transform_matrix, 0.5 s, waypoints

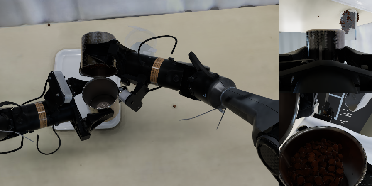R 428 49 225, 46 86 -19, -15 29 94, 79. L 365 55 143, 34 -89 -32, 93 36 -1, 79. Camera 6 -8 836, 47 -4 -88, -9 -100 -1
right matrix: -0.872 -0.154 0.465 0.428 0.409 0.293 0.864 0.049 -0.269 0.944 -0.192 0.225; gripper: 0.079
left matrix: -0.126 0.933 0.336 0.365 0.293 0.359 -0.886 0.055 -0.948 -0.013 -0.319 0.143; gripper: 0.079

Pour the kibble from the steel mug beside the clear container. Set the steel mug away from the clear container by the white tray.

right matrix: -0.833 -0.307 0.460 0.415 0.384 0.276 0.881 0.052 -0.397 0.911 -0.112 0.234; gripper: 0.038
left matrix: -0.126 0.933 0.336 0.366 0.293 0.359 -0.886 0.055 -0.948 -0.013 -0.319 0.143; gripper: 0.039
